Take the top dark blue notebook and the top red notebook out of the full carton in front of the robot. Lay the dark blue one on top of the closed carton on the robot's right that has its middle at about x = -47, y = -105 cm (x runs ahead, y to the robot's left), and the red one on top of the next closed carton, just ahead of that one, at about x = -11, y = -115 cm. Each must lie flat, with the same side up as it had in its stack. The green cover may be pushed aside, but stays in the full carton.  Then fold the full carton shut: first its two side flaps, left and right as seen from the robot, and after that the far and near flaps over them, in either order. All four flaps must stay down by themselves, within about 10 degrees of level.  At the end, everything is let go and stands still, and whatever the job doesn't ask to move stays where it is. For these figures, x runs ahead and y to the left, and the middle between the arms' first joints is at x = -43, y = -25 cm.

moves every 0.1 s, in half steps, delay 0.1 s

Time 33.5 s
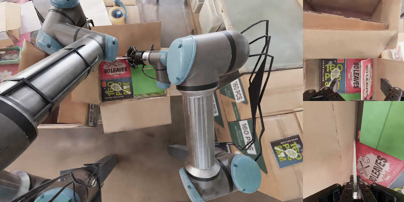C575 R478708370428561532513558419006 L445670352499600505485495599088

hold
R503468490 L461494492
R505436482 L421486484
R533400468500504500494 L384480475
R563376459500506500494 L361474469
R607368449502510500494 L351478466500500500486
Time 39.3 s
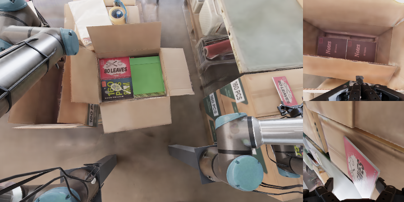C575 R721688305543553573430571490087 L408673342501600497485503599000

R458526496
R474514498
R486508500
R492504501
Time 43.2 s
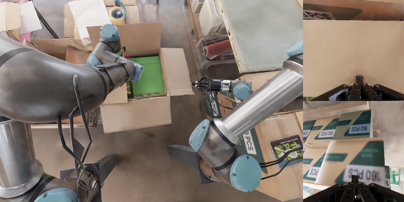C575 R589725338413544521485516402000 L471713351501600496485504599000

R488372500497490477500 L491420521
R479340495495486463500 L477376543
R465320491495480455500 L466342564
R435316486493480448500 L451326588502500500500
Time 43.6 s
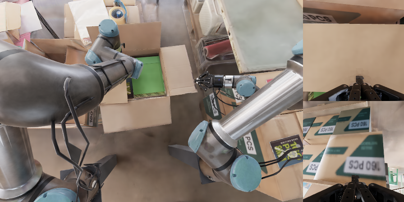C575 R586712338415550517489515402000 L470706353501600496485504599000

R412320483494480447500 L438316606504500501500
R384340479493480436500 L430314621
R364358476494482430500 L423312628506500501500
R345388471493484422500 L422330646506500501500
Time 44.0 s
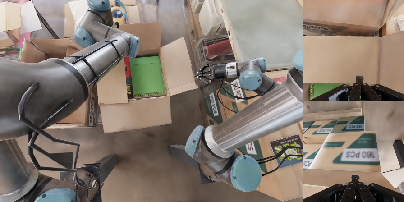C575 R577690337427568508501513401000 L464685365500600497485504599000

R333410469494486416500 L422346662506500501500
R325440468494488414500 L433400678
R321462468494490414500 L442450686
R321488470496492417500 L456508659
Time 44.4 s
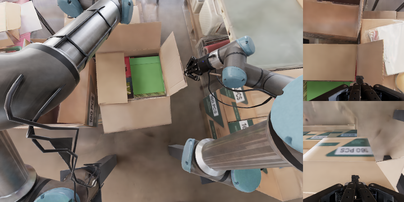C575 R557680333454589500512506401000 L456667384500600499485501599000

R322508472498494421500 L466554633
R328538473502496432500 L477578588
R334562474505498440500 L486590553
R348592476506498458500 L492576529
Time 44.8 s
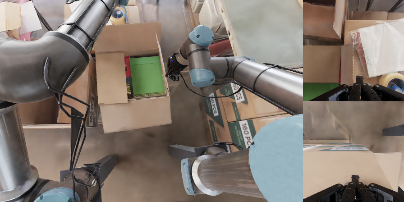C575 R536680329485599497516499401000 L452671401500600499485501599000

R362614478506500475500 L494562515
R386630481504500486500 L495540507
R407640484503500492500 L495524503
R433630488 L496514501
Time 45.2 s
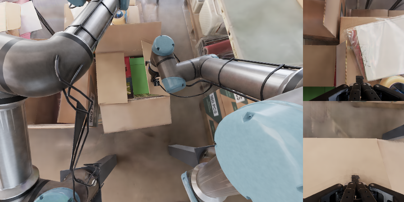C575 R519693327499600498516499401000 L451678403500600499485501599000

R455616491 L496508499
R473590494 L496506499
R484568496 L496504499
R490544499
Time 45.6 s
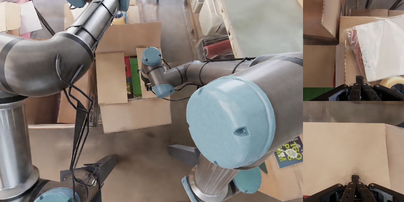C575 R513707325500600499516499401000 L451679404500600499485501599000

R494526499
R496514499
R498506500
hold
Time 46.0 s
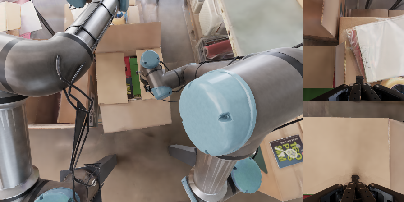C575 R512711325500600499516499401000 L451680404500600499485501599000

hold
hold
hold
R516460484500500502500
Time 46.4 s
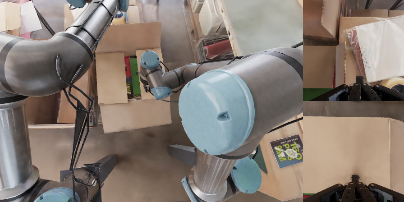C575 R512711325500600499516499401000 L451680404500600499485501599000

R535420469497500506500
R575412442491496523500 L504506488
R611420419482494540500 L505514477
R642452402475492561500 L509502451
R662480390469490574500 L513486427
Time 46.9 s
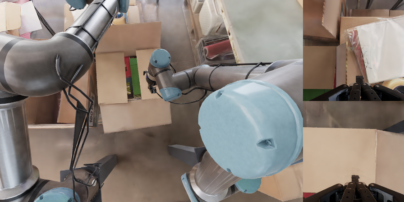C575 R520703320493600495517497402000 L451681402500600499485501599000

R673500384467488584500 L519476386
R677510381467488590500 L524470352
R669528381466490596500 L527488330
R661540382465490598500 L528506320
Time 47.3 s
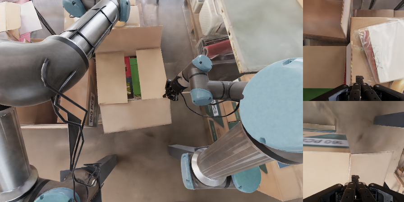C575 R542703306463590479525488404000 L453679390500600499485501599000

R627580391463492598500 L528538322
R596612399464492596500 L527564328
R550636420472494581500 L527592344
R513650437479496564500 L525614358
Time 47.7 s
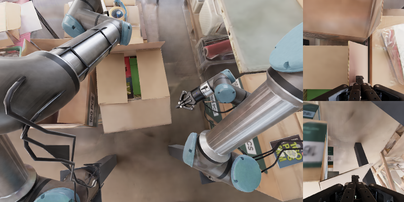C575 R559712293433565464535484408000 L456683369500600499485501599000

R474626446486498542500 L521628382
R445598447492498525500 L518638404
R436562452496500514500 L512626431
R436534454499500508500 L509616451
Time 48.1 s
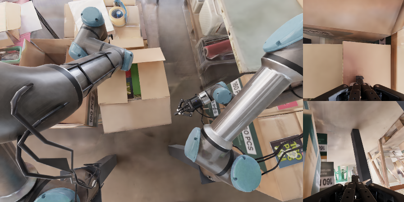C575 R557727286422547459539486409000 L458697354500600499485501599000

R450494456 L507590469
R466462457501504504500 L505568481
R480424461503508507500 L504544488
R493394467505512509500 L503526492
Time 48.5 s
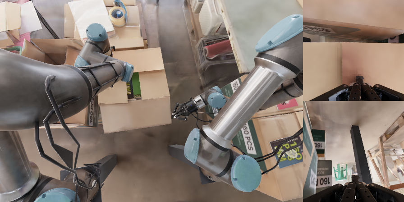C575 R551728280421545459540486409000 L459709350500600499485501599000

R497368479507518507500 L503514496
R499352490509522507500 L502508498
R498342512512524502500 L498464498
R496338530514526498500 L494422499
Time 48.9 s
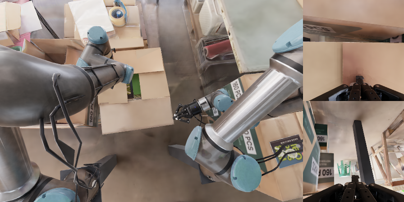C575 R551714277417544465534490407000 L459711349500600499485501599000

R492342557516524490500 L470382500500500500514
R489346577515522482500 L447352500502500500512
R483358605517520470500 L413340503502500500531
R477368626518520462500 L386334505502500500531
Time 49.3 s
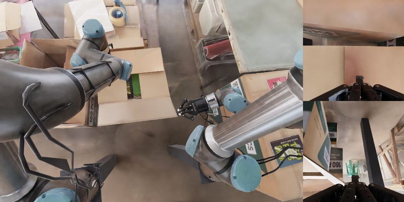C575 R550695283416548476524495403000 L456700349500600499485501599005

R468390651521520451500 L368334507502500500540
R463406670527520439500 L355334507502500500538
R451436679527516427500 L356342505502500500540
R445458684524510419500 L360350506500500500535
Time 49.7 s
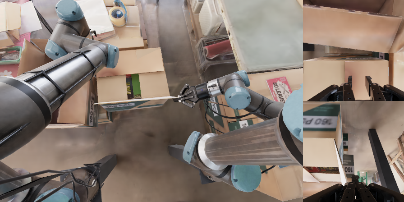C575 R547682300426566486516498401000 L442681349500600499485501599037

R436492685519504412500 L372364505500500500537
R430518686516500405500 L384378505500500500528
R425558677514500405500 L408402505502500500524
R425590669514500407500 L427420503502500500518
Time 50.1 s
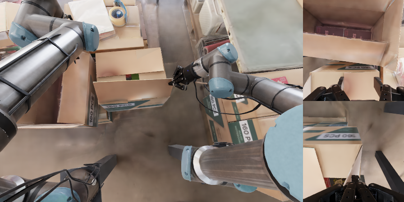C575 R541681321455589493515499401000 L426665350500600499485501599070

R430616643514500419500 L443438504502500500513
R438634620514500429500 L453448503502500500509
R453628588511500451500 L467462503500500500507
R469618562507500469500 L477472503500500500505
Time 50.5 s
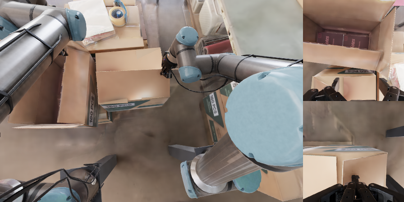C575 R533694339489599497515499401000 L419657350500600499485501599084

R480594540505500482500 L488482502
R490572525501500492500 L492488501
R496546514 L496490501
R499526508 L498492502
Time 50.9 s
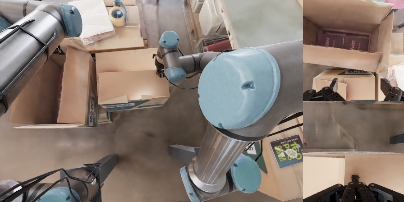C575 R530706345499600500515500401000 L417655350500600499485501599088

R499514504 L500496502
R500506502
hold
hold
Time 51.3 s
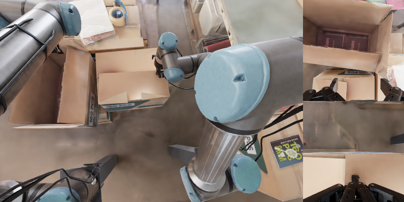C575 R530709346500600500515500401000 L416654350500600499485501599088

hold
hold
R504456501500500500514
R508412501
R526378500500500500524
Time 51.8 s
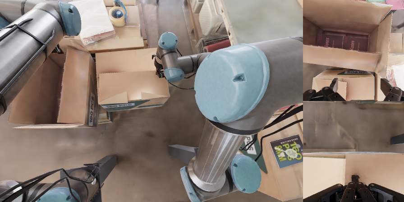C575 R530708346500600499515500401000 L416654350500600500485500599088

R544356502502500500524
R561356501502502500532
R571360500500502500531
R577368497500500500540
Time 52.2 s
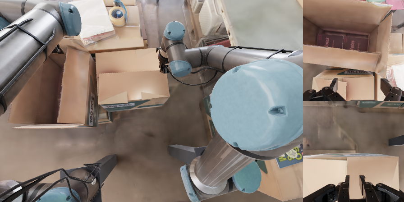C575 R534692346500600500515500401024 L416654350500600500485500599088

R579372498500500500540
R575382497500500500540
R569392498500500500535
R557412498500500500527
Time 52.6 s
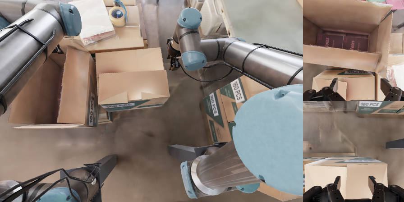C575 R543677346500600500515500401063 L417654350500600500485500599088

R546428501500500500522
R532452501500500500508
R520470499500500500507
R512482500
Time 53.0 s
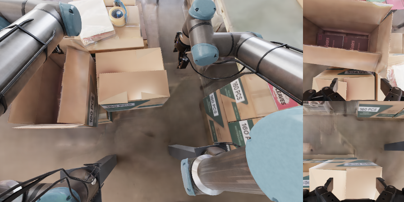C575 R549668346500600500515500401087 L417654350500600499485501599088

R506490499
R504494501
R502496500
hold
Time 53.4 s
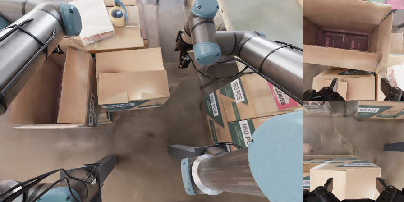C575 R550666346500600500515500401087 L417655350500600499485501599088

hold
hold
hold
hold
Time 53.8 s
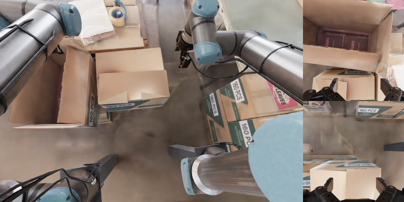C575 R550666346500600500515500401087 L417655350500600499485501599088

hold
hold
hold
hold
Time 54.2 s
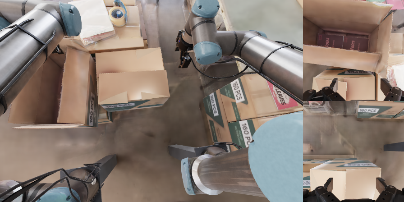C575 R550666346500600500515500401087 L417655350500600499485501599088

hold
hold
hold
hold
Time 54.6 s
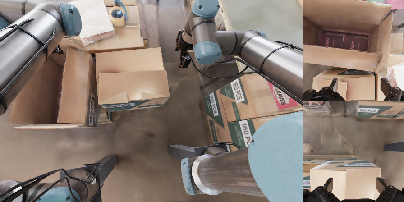C575 R550666346500600500515500401087 L417655350500600499485501599088

done
